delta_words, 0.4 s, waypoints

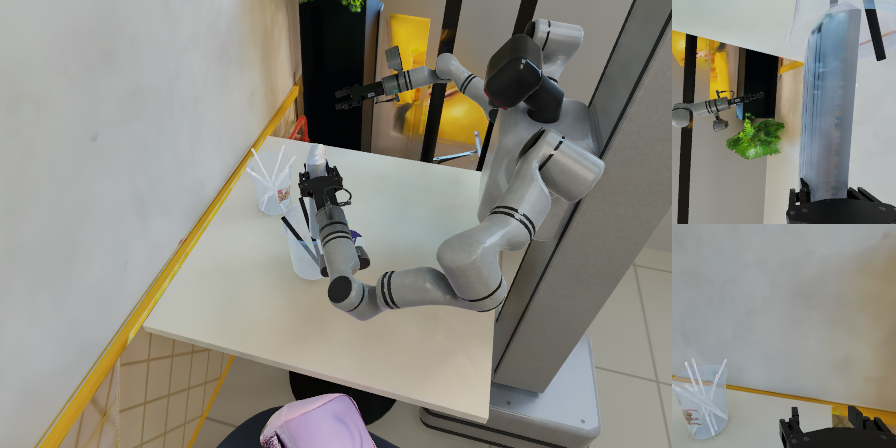R 11 765 1283, -95 30 0, 0 1 100, 64. L -42 625 775, -20 -5 98, -98 7 -20, 37. Camera 963, 0 71 70, 100 0 0

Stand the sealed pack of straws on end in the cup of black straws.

L left 5 down 67 away 3 ccw 1 close 17
